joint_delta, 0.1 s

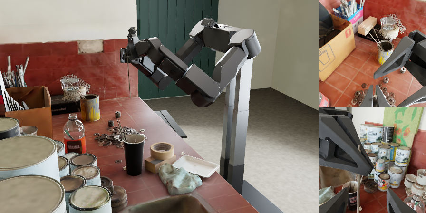R joints -45 5 19 -88 -45 27 44, 661 33 417, 51 86 -1, 86 -51 1, 46. L joints 61 -23 -28 84 70 -24 -67, 672 63 442, 43 -81 -40, -88 -47 1, 2. Torso joints 0. Base. Camera 1149 1647 792, -35 -87 -34, -93 38 0

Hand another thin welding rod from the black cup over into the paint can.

R500499501503502500498501 L501504498500496506500498 B500500500
